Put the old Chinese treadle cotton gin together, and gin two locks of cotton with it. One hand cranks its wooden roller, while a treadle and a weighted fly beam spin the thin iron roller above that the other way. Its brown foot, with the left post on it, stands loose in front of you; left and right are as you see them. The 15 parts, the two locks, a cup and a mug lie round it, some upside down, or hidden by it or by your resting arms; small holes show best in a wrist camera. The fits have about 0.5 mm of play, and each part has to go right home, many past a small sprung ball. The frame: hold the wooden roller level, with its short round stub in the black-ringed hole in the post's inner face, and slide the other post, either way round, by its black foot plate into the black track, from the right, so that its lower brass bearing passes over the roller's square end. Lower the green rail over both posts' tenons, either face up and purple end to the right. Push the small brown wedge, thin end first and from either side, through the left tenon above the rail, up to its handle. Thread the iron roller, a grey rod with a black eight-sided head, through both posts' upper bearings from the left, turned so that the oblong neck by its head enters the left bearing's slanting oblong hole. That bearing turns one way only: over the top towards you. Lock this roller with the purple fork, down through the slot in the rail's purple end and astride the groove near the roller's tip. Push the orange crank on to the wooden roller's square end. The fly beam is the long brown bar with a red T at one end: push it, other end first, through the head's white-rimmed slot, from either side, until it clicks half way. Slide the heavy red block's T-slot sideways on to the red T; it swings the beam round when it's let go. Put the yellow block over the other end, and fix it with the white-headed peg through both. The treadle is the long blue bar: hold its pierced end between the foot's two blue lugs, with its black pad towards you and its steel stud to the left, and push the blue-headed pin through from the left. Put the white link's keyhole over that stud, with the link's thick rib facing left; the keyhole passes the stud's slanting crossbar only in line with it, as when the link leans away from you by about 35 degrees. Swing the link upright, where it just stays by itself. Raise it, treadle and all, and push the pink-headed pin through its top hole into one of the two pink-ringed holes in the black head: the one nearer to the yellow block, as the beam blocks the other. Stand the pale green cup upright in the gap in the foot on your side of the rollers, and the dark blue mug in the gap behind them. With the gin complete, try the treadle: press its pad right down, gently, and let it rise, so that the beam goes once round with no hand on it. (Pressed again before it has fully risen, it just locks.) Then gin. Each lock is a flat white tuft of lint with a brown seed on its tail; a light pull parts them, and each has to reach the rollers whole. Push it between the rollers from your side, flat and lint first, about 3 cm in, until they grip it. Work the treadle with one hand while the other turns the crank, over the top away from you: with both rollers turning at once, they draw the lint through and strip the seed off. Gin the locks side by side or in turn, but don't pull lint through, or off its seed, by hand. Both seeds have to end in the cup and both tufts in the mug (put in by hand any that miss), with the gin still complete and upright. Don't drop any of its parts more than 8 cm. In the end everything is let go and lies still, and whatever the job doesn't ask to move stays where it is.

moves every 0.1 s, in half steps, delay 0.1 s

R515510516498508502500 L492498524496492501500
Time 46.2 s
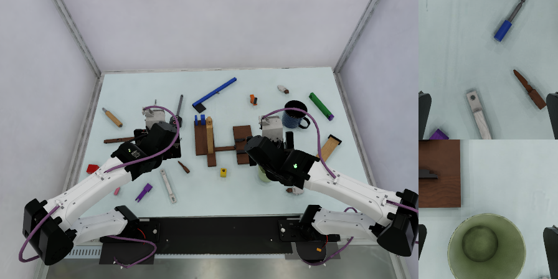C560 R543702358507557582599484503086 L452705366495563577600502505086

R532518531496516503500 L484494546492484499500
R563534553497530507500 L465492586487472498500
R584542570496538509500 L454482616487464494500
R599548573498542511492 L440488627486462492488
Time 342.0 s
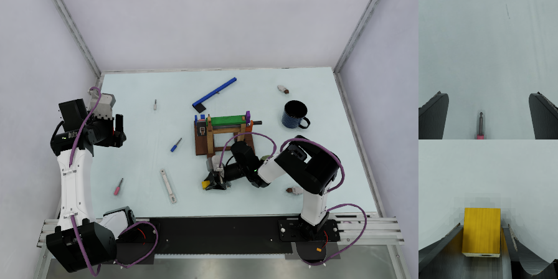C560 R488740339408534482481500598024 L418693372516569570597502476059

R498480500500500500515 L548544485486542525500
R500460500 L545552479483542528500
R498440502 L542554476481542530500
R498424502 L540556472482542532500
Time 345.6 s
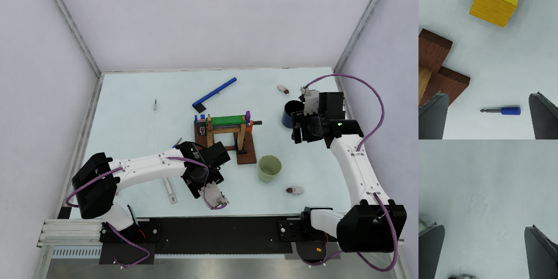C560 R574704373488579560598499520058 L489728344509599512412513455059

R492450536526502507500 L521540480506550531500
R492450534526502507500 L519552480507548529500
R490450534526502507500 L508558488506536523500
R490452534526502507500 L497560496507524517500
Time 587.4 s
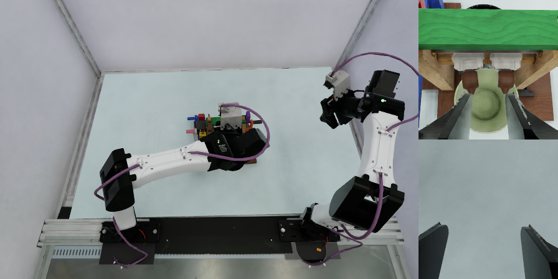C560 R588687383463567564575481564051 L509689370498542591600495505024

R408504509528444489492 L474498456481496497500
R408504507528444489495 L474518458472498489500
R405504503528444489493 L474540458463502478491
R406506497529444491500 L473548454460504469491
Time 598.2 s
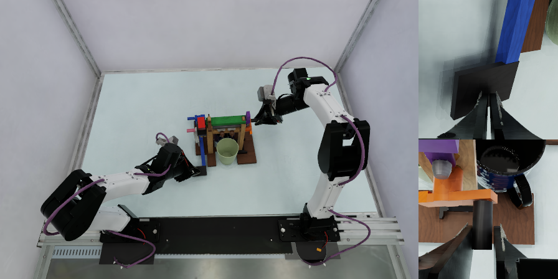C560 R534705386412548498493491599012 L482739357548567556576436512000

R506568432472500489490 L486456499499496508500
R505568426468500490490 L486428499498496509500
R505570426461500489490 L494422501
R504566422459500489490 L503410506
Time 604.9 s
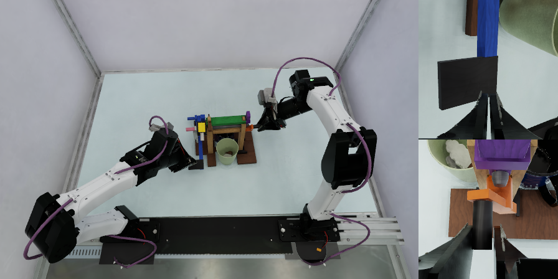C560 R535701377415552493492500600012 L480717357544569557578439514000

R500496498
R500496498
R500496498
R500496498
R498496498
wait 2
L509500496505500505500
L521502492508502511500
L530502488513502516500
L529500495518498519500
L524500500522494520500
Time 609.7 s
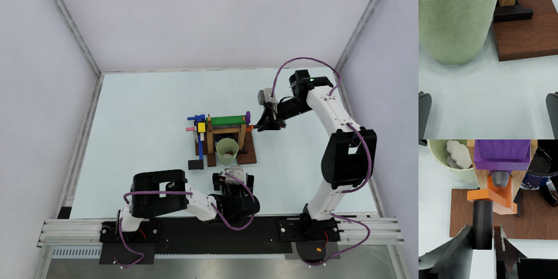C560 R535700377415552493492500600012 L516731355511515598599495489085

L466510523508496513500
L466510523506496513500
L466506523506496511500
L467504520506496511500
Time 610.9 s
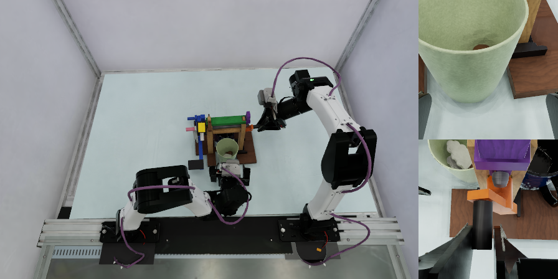C560 R535700377415552493492500600012 L513728361511508599599496490085

L474520501498498513500
L476518502498498511500
L484512501499498508500
L492506501
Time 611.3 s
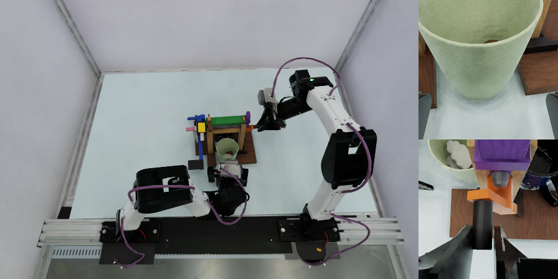C560 R535700377415552493492500600012 L510730362510508599600499490085

L496504499
L498504498
hold
hold
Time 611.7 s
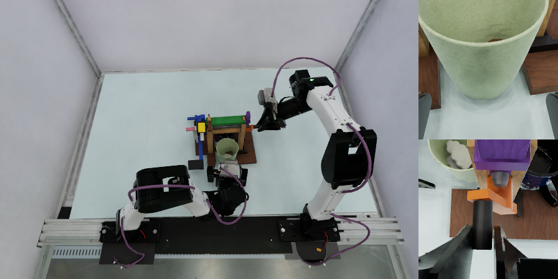C560 R535700377415552493492500600012 L510730362510509599600501490085

hold
hold
L497498507
L497498515
L498502525502500500500
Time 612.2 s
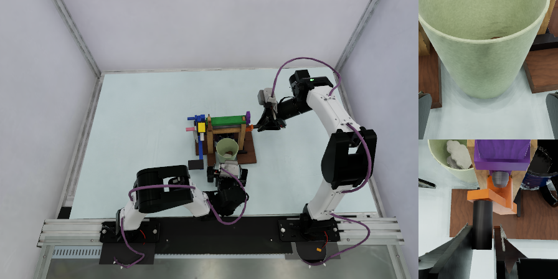C560 R535700377415552493492500600012 L509731362509509599600502490085

L502506532
L507504525503502495500
L511496514502504491500
L515486505502504489500
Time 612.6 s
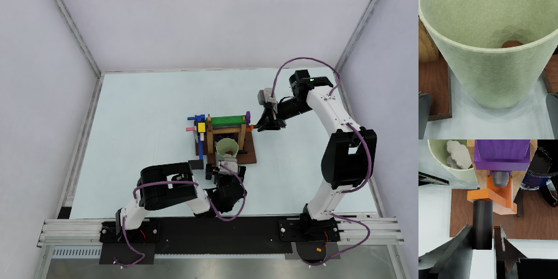C560 R535700377415552493492500600012 L507733366507509599599507492085

L517484503502504489500
L515486503502504489500
L513486504500504490500
L513488502500504490500
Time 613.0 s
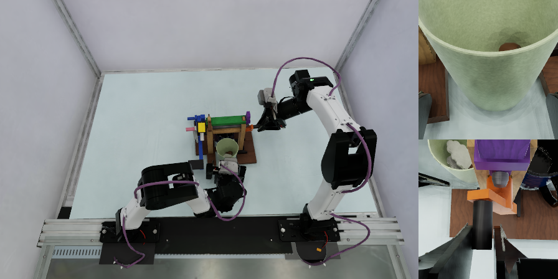C560 R535700377415552493492500600012 L508733366508508599599505491085

L509490502501502494500
L506490501
L504490501
L502494502
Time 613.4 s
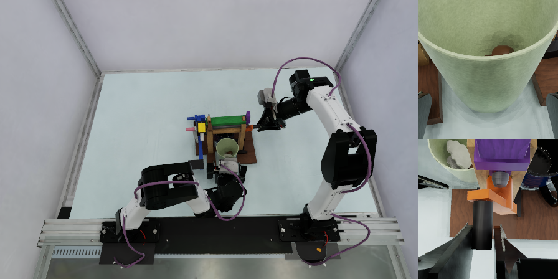C560 R535700377415552493492500600012 L509732366510508599599503490085

L500494502
L500494502
L502496502
L502496500
L502496500
L502496500
L502496500
L502496500
L502496500
L502496500
L502496510
L504498520
L504498520
L502502522
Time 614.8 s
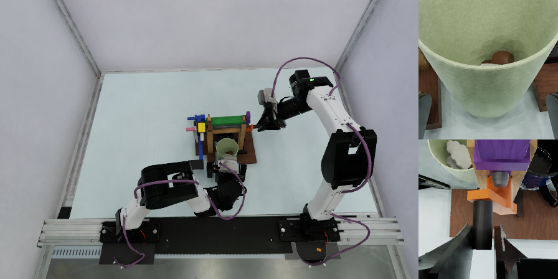C560 R535700377415552493492500600012 L509732367509508599600502491085

L503506518
L503510518
L504512520
L502516520
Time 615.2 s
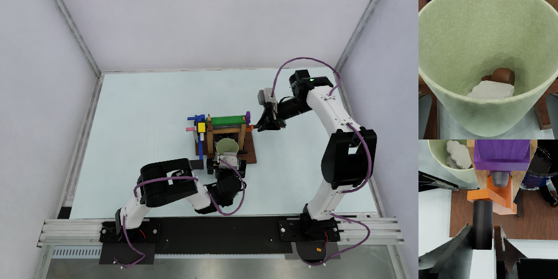C560 R535700377415552493492500600012 L509730371509507599600500491085

L502520520
L501522516499502506500
L502524510497502507500
L500526502497502507500
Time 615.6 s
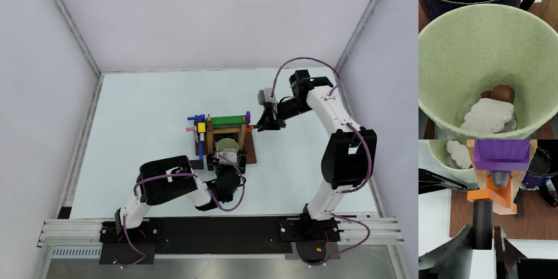C560 R535700377415552493492500600012 L510729373509506599600498491085

L500528500498502509464
L500528500498502509464
L500528500498502509474
L498528498498502509477
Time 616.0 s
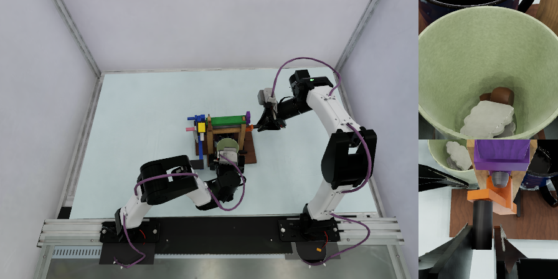C560 R535700377415552493492500600012 L510729374509506599600498491073

L493528497498500509477
L493526497496502509477
L493526497496502509490
L493526495496502509490
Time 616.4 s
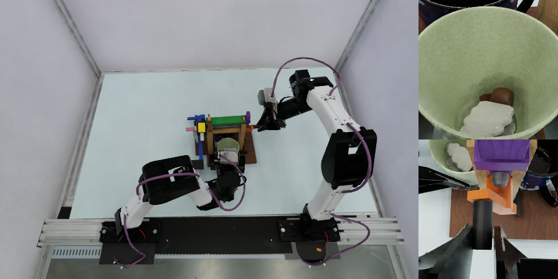C560 R535700377415552493492500600012 L510729374509505600600498491073

L493526495496502509490
L493526495496502509490
L493526495494502509490
L493526495494502509490
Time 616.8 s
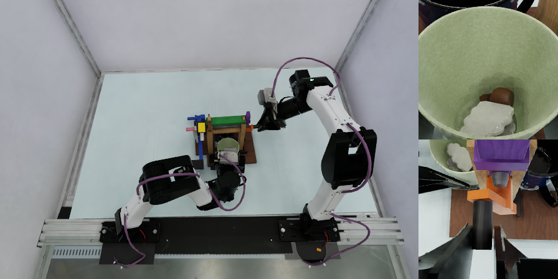C560 R535700377415552493492500600012 L510729374509505600600498492073

L493526495494502509490
L493524497496502509490
L493524497496502509490
L493524495496502509490
L493524497496502509490
L493524495496502509490
L493524497496502509490
L493524495496502509490
L493524495496502509490
L493524495496502509490
L494512489496502509490
L497500482495502507490
L497488474496502509490
L496476470496502509490
L498464466495500507490
L501452461497502505490
L501442459
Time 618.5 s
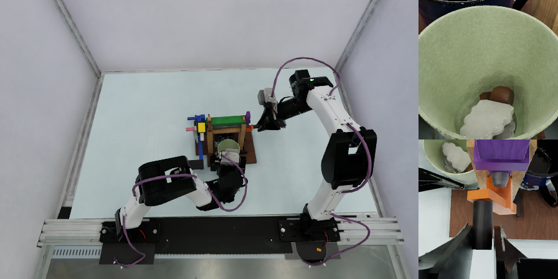C560 R535700377415552493492500600012 L511729371510509599599503489073

L499432464499498496490
L496426466501496492490
L495418471501492486490
L493418471503492483490
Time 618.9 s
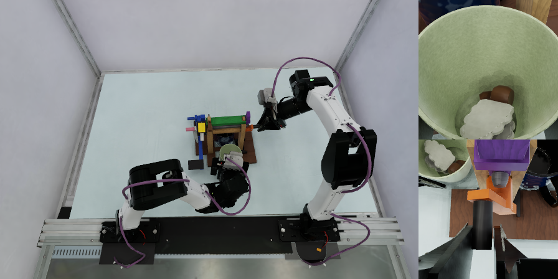C560 R535700377415552493492500600012 L512727366513515598599509485073

L495422471505492481490
L495424471505492481490
L493426471502492479490
L489430472502492479490
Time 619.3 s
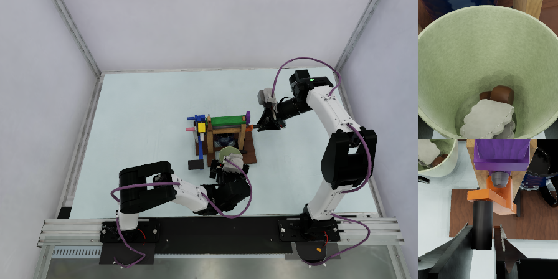C560 R535700377415552493492500600012 L511725361514518597598509484073

L487432472500492478490
L487438472500492478490
L486446470498492478490
L486454470496492478490
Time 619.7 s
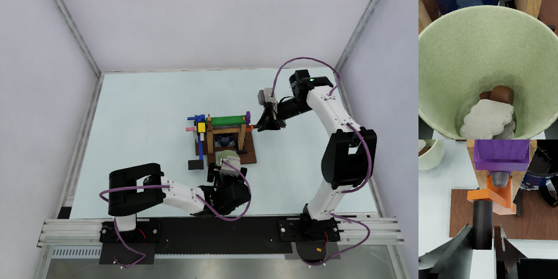C560 R535700377415552493492500600012 L509724357515522596598507483073

L486458470494492477490
L488460470493494475490
L492460469491494475490
L496462468489494474490
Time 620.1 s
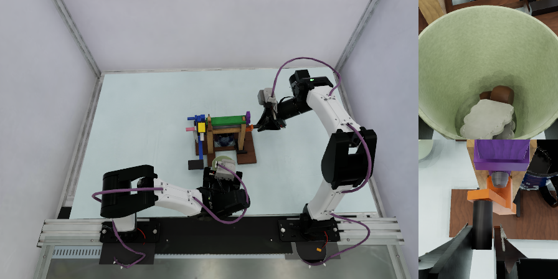C560 R535700377415552493492500600012 L504727352513529595599505485073

L496464470489494476490
L498464470487494476490
L498464470487494476490
L502460469487492474490
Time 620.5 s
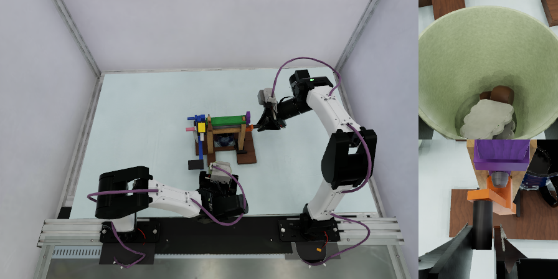C560 R535700377415552493492500600012 L501729347511538592599502487073

L500462469485492476490
L500462467484492479490
L500462467482492481490
L498460466480490481490
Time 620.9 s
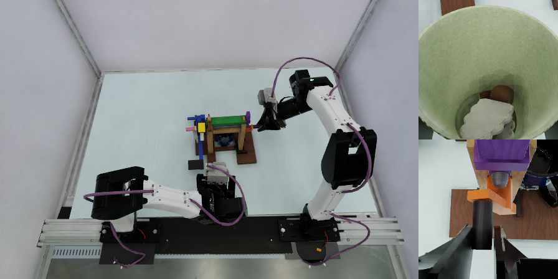C560 R535700377415552493492500600012 L500729343509544589600497491073

L498458468480488481490
L495452471480486481490
L491448473481484483490
L486440478481482483490
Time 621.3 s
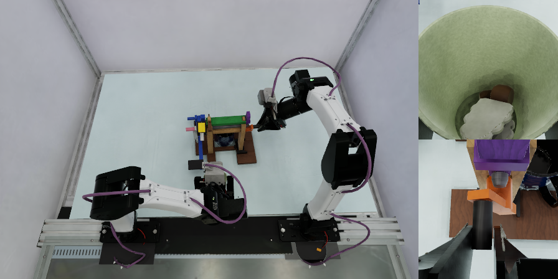C560 R535700377415552493492500600012 L498730339505555583600494498073

L482434481479480484490
L472428489477474484490
L460424495475470486490
L443422509472464489490
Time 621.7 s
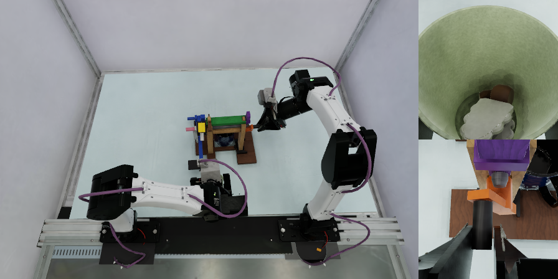C560 R535700377415552493492500600012 L494725335496568573599493512073

L429424513470464491490
L414428518470464491490
L406432521470464493490
L398440521470464491490
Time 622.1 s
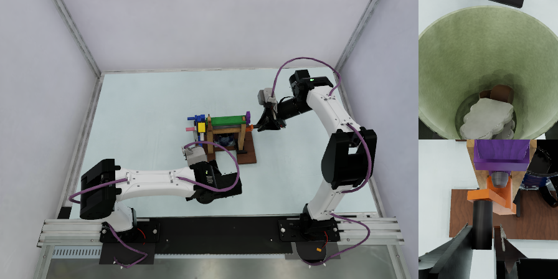C560 R535700377415552493492500600012 L481720337482580558594496534073

L396446521470466489490
L391460516471470485490
L386474509470474483490
L388506500474478482490
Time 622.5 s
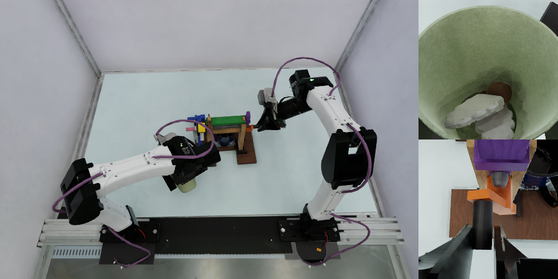C560 R535700377415552493492500600012 L467715341475588540584499555073

L395532493476484482490
L439528491485496486490
L482510499497506486490
L512492512508514488490
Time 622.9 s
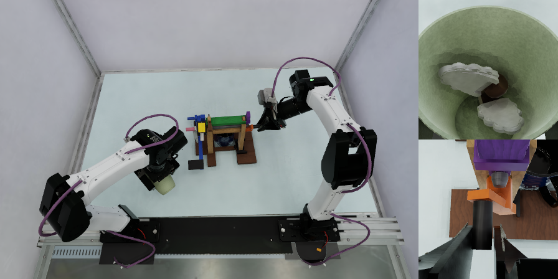C560 R535700377415552493492500600012 L449721339474595520573505568073

L515490514510512490490
L510490512511510494490
L508490513513508494490
L506490511511508496490
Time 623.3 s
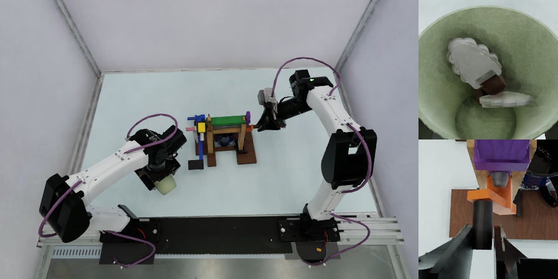C560 R535700377415552493492500600012 L451720339478595522576503565073

L501492508510504498490
L499496506506502501490
L497500505
L494502503
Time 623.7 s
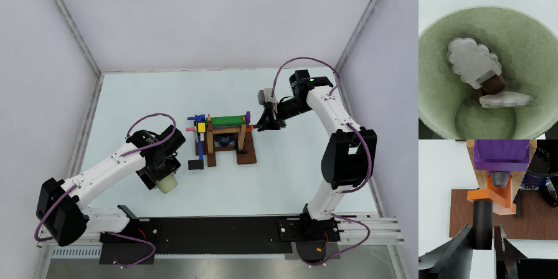C560 R535700377415552493492500600012 L452719340481595525577499564073

L494502503
L494502501
hold
hold
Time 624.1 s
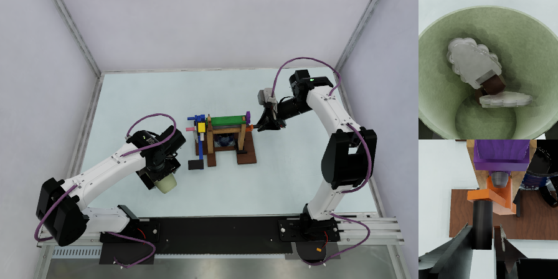C560 R535700377415552493492500600012 L451719340480594526577499564073

hold
hold
L490526500497496496490
L477550498495494495490
L475568497495494493490
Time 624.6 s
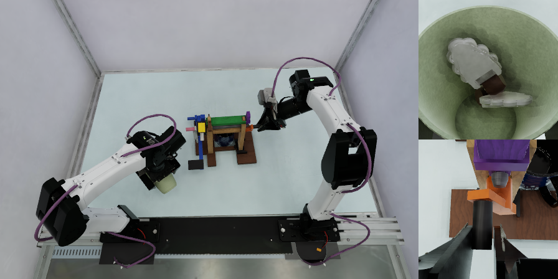C560 R535700377415552493492500600012 L449723340479594525577500564073

L484568499496494491490
L503550504500500488490
L513538506501502486490
L518518507504502487490
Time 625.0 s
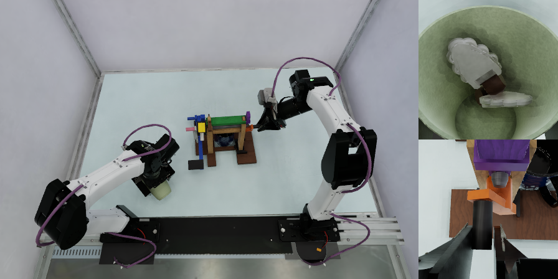C560 R535700377415552493492500600012 L444733338477595522575503566073

L518508507502500487490
L515500505500500490490
L514498501498500490490
L512498500499500492490
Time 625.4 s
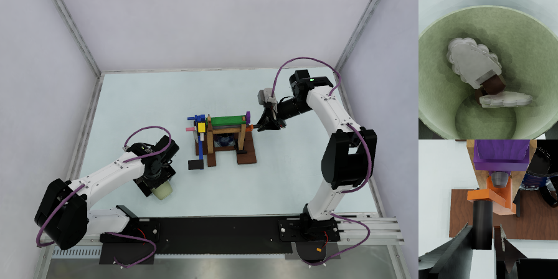C560 R535700377415552493492500600012 L445734339478595524575500566073

L510498498499500492490
L508498499499500492490
L506498499
hold
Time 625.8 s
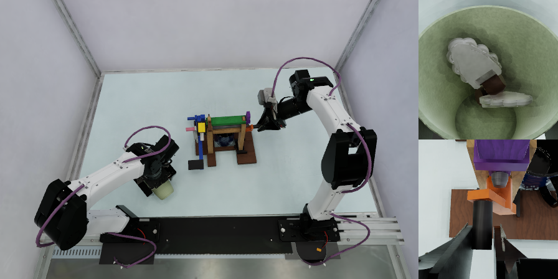C560 R535700377415552493492500600012 L446734339482595523575498566073

hold
hold
hold
hold
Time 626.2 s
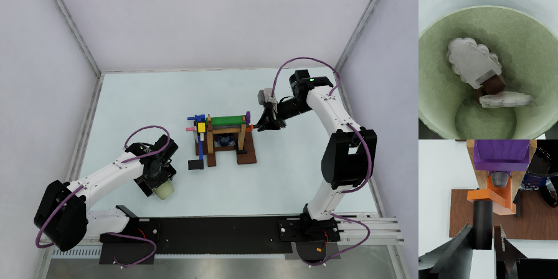C560 R535700377415552493492500600012 L447734339483596523575498566073

L498504500493500497490
L496506501488500492490
L496510503484500489490
L500514502479502486490
L504518501479506484490
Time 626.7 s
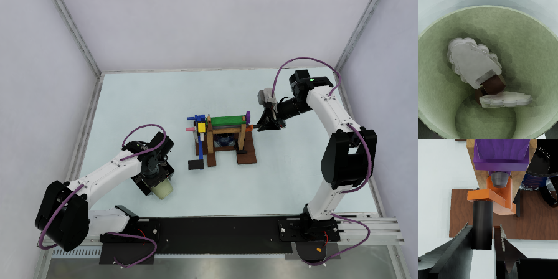C560 R535700377415552493492500600012 L445735339486598517573499568073

L506516501478506482490
L509510502480506479490
L509506502478506478490
L509500504477506476490
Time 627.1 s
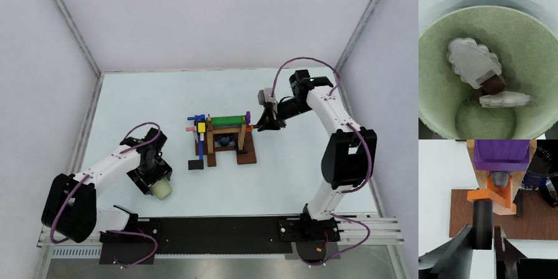C560 R535700377415552493492500600012 L445738339494600506573500569073

L510492508477506476490
L510484510477508474490
L508480511475508474490
L505476505472506471490
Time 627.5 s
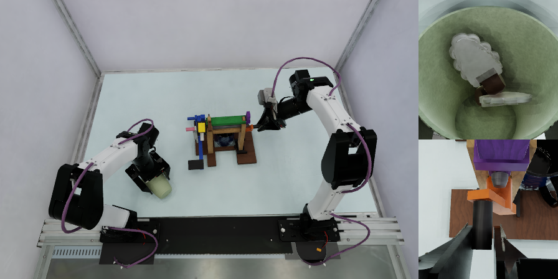C560 R535700377415552493492500600012 L445738341504600496573500568073

L505476503468506469490
L504474499466506468490
L504474499464508468490
L504474497466508468490
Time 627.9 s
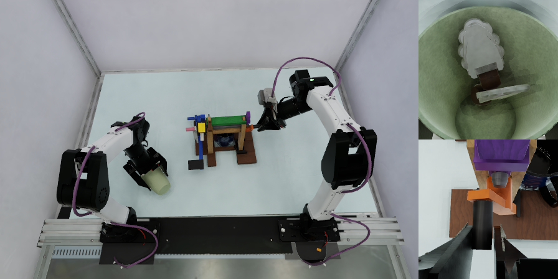C560 R535700377415552493492500600012 L444736342517597482573500568073

L502476498466506468490
L502476498466504468490
L502476498466504468490
L502478498468504471490
